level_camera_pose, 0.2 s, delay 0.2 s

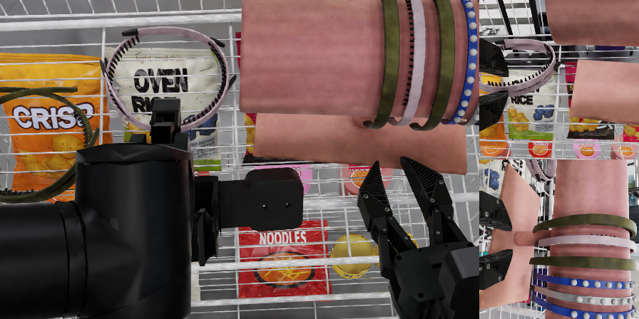R 162 722 281, -17 27 95, 98 0 18, 26. L -73 737 336, -1 70 71, 2 71 -70, 20. Camera 772, 0 93 37, 100 0 0
R540681320483527595598500518026 L482684334499570571502571430020

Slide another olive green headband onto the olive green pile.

R540669314485536592599502515026 L482680328505571571514569429000
